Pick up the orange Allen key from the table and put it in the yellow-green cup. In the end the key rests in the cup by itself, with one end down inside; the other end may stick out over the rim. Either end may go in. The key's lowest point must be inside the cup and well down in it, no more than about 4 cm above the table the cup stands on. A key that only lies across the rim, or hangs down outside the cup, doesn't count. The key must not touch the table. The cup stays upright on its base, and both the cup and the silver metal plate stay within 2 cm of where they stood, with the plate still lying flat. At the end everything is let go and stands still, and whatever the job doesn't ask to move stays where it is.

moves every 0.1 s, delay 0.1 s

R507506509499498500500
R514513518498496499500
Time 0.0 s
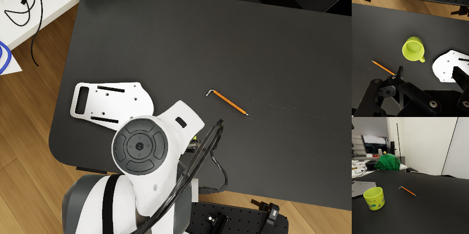C581 R497676258509599506400509502088e497585137

R522520528495491499493
R529525534492487498493
R531525537491486498495
R531526540490485497495
R531527542490484497495
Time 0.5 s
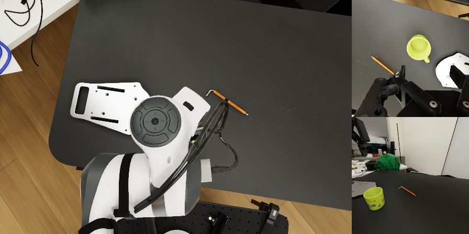C581 R503683265510599502401510491081e497579150

R529526540490484497500
R530527540490484497496
R530528540490483497500
R529527539491484498500
R530529539491484498496
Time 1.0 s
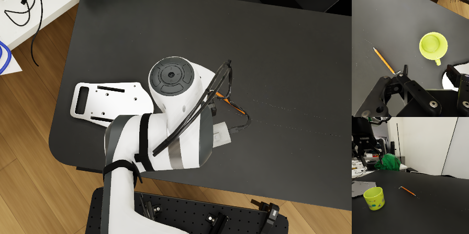C581 R512693276514599493405512471072e500574173

R530531539491483497495
R529530538491484497500
R529532538491484497495
R529533538491483497500
R528532537492484498500
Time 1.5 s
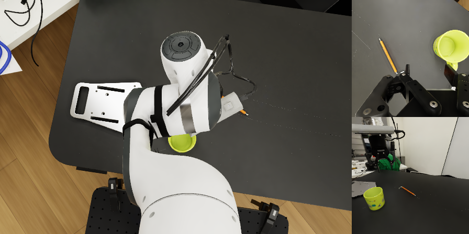C581 R520704286519597485413510452064e502575195

R528534537491484498500
R528535537491483498500
R527534535492484497500
R527536534492484497500
R526535533492484497500
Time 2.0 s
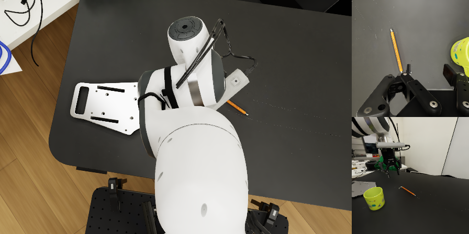C581 R527717295526594479424506435062e505582214

R524533531492485498500
R520525526494488498500
R518521523495491498500
R517516520496493498500
R515513517497494499500
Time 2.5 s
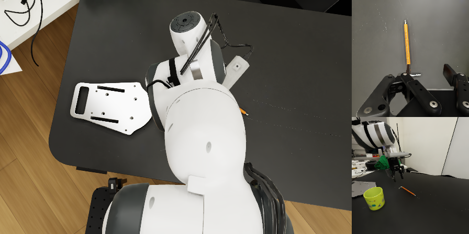C581 R533728303531592476435502424062e507590227

R514510515498495499500
R513508513498496499500
R513507512498496499500
R512506511498496499500
R512506511498496499500
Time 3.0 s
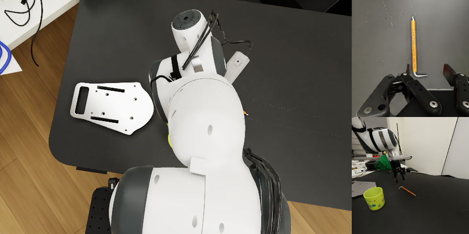C581 R535732306532591475438501422062e508594232

R512506510498496499500
R511504509499497499500
R510501507
R509499506
R508498506
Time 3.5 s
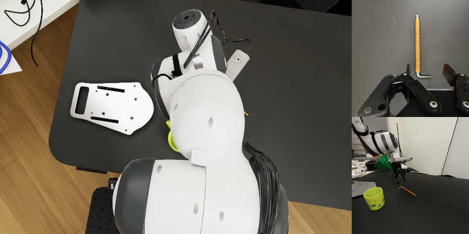C581 R536735307533591475440500420062e509596234

R507498506
R507498506
R507498505
R507498505
R507498504
R506499503
R505499503
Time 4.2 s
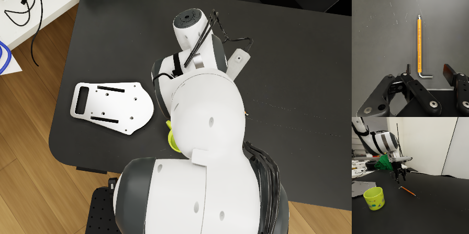C581 R537735308534591475440500420062e509596234

R505499503
R505498503
R505498503
R505498502
R505498502
R505499502
R505499502
R505499502
R505498502
R505498502
R504498502
R503499501
R503499501
R503499501
R502499501
R505509499499500499491
R509518497499500499491
R509527497499500499481
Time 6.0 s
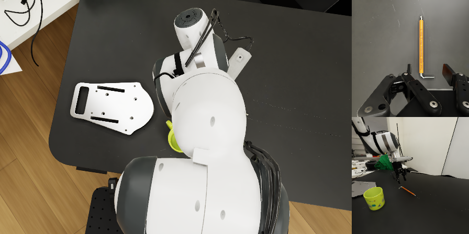C581 R538735308534591475441500419056e509597235

R507530499500500500488
R504528502501500500491
R502524503
R502518504
R501514505
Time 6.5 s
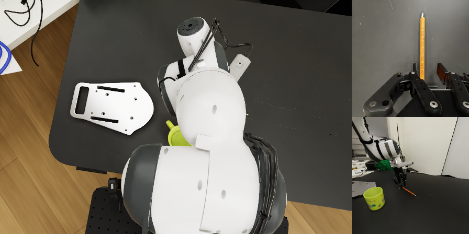C581 R540744306534590473442498419041e510602239

R501511505503502499500
R501511505503502499500
R501511504502502499500
R501511504
R501509504502502499500
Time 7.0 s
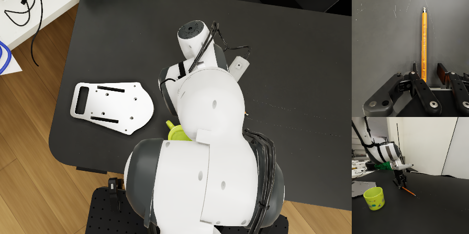C581 R540748306534590473442498419041e510604241

R501506504503502499500
R501505504503502499500
R500505503
R500505503
R500505503
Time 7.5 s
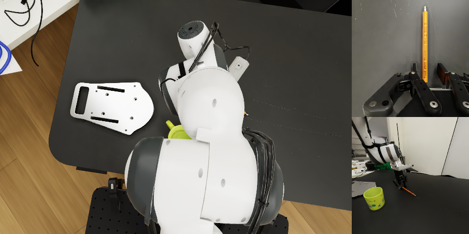C581 R540749307534590474442498419041e511605241

R500505503
R500505503
R500505503
R500505502
R500504501
R500504500
R500504500
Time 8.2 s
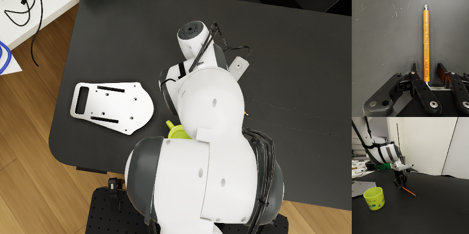C581 R540749307535590475440500420041e511605241

R500504499
R500504499500499500460
R500504499500499500460
R500504499500499500462
R499502498500499501471
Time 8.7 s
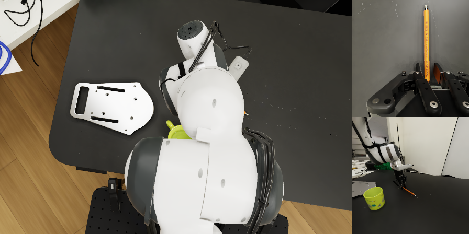C581 R540749308535590475440501420024e510605241

R498500496499500500481e499498499
R498500496499500500490
R498500496499500500492
R498500496499500500492
R498500496499500500492
R498500496
R498500496
R498500496
R498500496
R497485495500499501492
R496471494
R491451490502496508492
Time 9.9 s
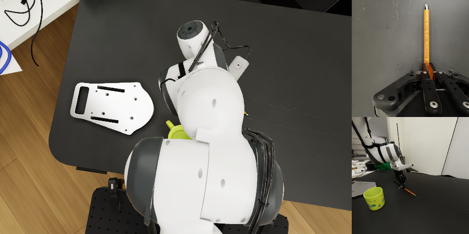C581 R540749308535591476441501420009e511603240

R486433485505492515492
R479421475507490521492
R482435473505492518492
R480436467506491518492
R472440463506489520492
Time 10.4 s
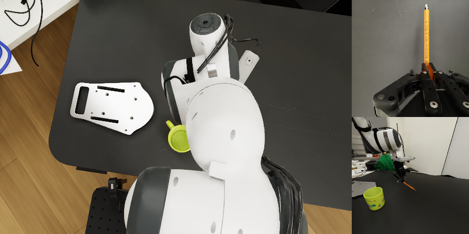C581 R538732308522596484446498416009e512592228

R464439460508487523492
R462436456509486524492
R461435453510485524492
R470451460508489516492
R468454456507489516492
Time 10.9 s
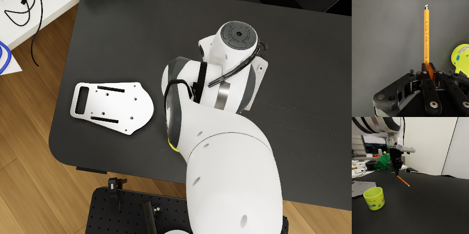C581 R528713300496600495459494409009e510580208

R462456453507488518492
R454454449508486522492
R452452446509485524492
R454457446510486522492
R457463449510488520492
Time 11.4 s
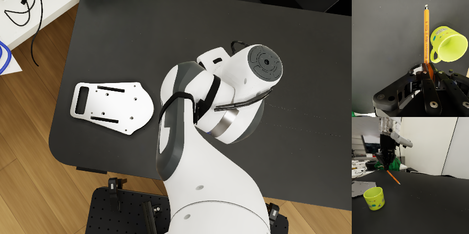C581 R516700288473596501472494404009e503575190

R460470455509489517492
R466478465507491513492
R468483470506492511492
R470486474505493510492
R471488476505494509492
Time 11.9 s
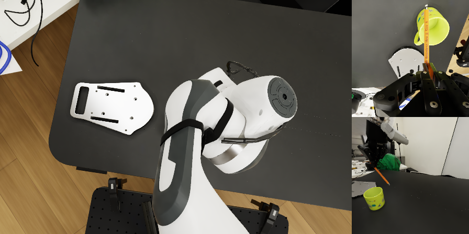C581 R507693276459591505481497402009e498574176

R474488478504495508492
R476488481504496507492
R477488482504496507492
R478489483504496507492
R479489483504496507492
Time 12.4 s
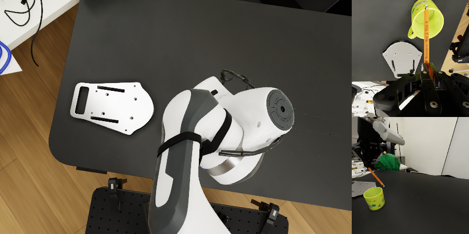C581 R503692272455589505483497401009e497574172

R479489484504496507492
R481489486504496506492
R483490488504496506492
R484490490504496505492
R485490491503497505492
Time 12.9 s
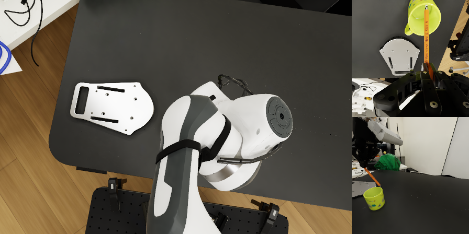C581 R501692270453588506484498401009e496574169

R485491492503497505492
R486491492503497505492
R486491492503497505492
R486491492503497505492
R486491492503497505492
R486491492503497505492
R489492493503497504492
R493494495502498502492
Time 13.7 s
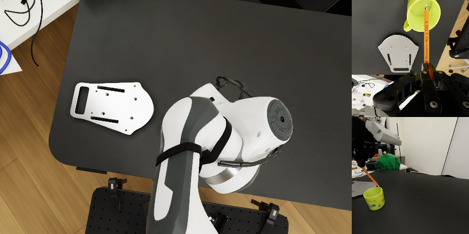C581 R499691269450587506486499401009e496574167

R496496497
R498498498
hold
hold
hold
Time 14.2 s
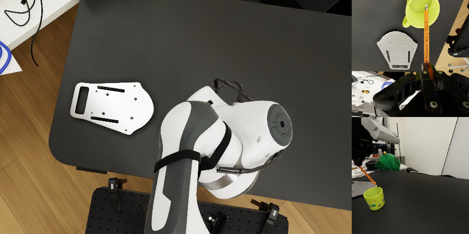C581 R497689268449586507487500401009e495575165

hold
R491504502500500505492
R483507503501500509492
R490521502502500514492
R501534501501500516492
R509547501500500512492
R511553502499500508492
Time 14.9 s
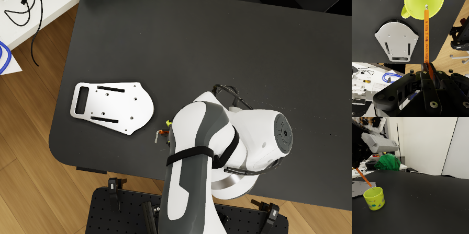C581 R494693267439578510487502401009e498574169

R508544504498499503492
R507540505
R506534507
R506530509
R506527509
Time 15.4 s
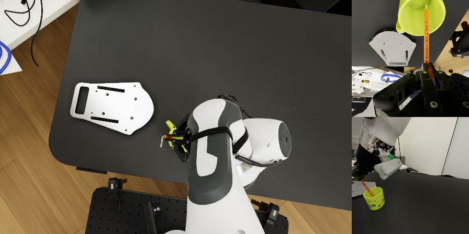C581 R496706265434575508487500401009e504574182

R506522509
R506519509
R506517509
R506517508
R506517508
